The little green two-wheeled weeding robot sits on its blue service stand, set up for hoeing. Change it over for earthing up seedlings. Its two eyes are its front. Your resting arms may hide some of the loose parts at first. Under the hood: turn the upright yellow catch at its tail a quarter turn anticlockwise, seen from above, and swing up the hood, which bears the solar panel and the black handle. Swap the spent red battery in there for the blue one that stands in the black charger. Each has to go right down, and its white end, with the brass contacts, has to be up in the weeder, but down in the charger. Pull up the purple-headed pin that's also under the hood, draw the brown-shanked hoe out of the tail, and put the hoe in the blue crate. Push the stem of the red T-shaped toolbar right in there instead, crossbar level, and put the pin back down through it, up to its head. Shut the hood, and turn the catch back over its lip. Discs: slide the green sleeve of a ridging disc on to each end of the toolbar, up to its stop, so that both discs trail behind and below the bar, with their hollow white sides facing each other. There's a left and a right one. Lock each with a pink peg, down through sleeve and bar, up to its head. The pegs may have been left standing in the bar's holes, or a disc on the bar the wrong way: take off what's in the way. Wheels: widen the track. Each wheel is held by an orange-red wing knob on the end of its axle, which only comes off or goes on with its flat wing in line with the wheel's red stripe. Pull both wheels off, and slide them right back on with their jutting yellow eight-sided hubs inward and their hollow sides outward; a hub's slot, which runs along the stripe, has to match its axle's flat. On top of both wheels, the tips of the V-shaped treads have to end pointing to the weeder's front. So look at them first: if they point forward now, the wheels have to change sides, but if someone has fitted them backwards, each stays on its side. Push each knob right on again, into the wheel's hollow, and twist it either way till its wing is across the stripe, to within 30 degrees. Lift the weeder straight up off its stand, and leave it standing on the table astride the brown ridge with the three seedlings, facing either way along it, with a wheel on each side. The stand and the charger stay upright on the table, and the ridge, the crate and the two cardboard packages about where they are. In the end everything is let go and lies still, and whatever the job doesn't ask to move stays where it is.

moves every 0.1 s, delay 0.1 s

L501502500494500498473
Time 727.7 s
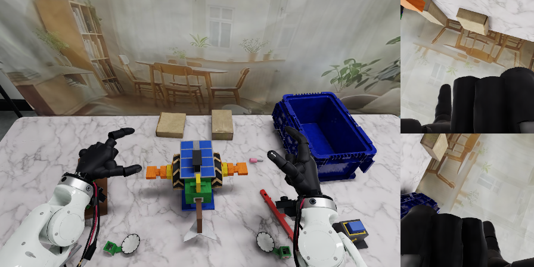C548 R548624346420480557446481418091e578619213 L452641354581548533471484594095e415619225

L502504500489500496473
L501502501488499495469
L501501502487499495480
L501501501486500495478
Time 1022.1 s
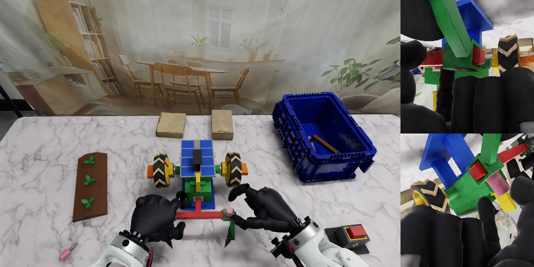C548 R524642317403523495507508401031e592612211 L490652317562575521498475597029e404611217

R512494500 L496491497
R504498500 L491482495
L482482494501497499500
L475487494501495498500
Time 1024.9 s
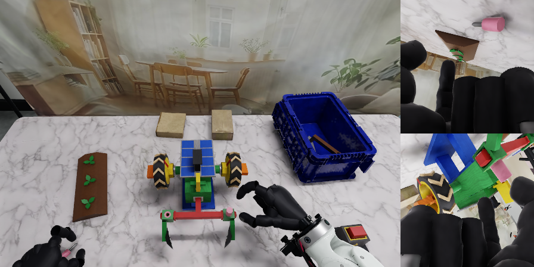C548 R527641317403524495507508401031e594610211 L423664301550563559428491569029e404597187

L473511493497490497500
L478509494498492499500
L487505496499496500500
L490506495499495499500
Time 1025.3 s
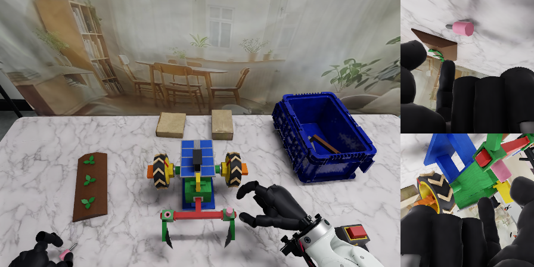C548 R527641317403524495507508401031e594610211 L415667299545564563421495562029e407598185

L489506495498494499500
L489506495498494500500
L491505497498496500500
L492505496498496499500
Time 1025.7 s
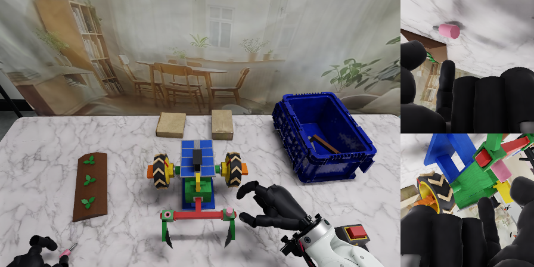C548 R527641317403524495507508401031e594610211 L412669298542564564417498556029e408599184

L492505497498496499500
L493505497498496500500
L493504497498496500500
L495502498
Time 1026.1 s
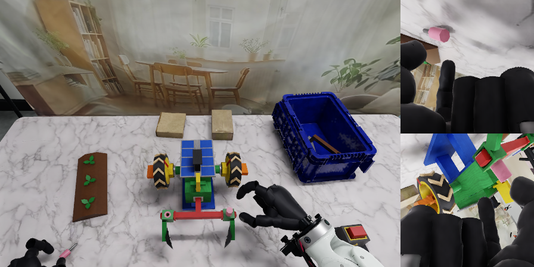C548 R527641317403524495507508401031e594610211 L409671297539566564415500552029e409599184

L497501499
hold
hold
L501507504
L503514508500498500500
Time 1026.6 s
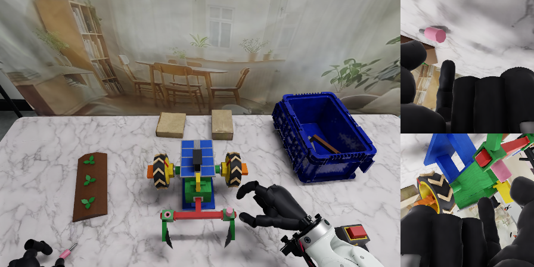C548 R527641317403524495507508401031e594610211 L409672297538566565414500551029e410601185

L505515509
L505514508
L503510506
L503507504
